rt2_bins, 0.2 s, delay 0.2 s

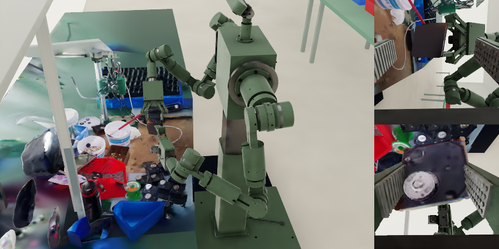R 430 -10 232, 0 77 -64, -100 -1 -1, 56. L 422 108 265, 19 -97 -17, -2 -17 98, 83. Base. Head 0 55. Camera 433 1524 1288, -8 -82 -56, -100 10 0

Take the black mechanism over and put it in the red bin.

0 128 136 134 140 139 118 109 128 128 128 128 128 128 0 128 128 128 128 128
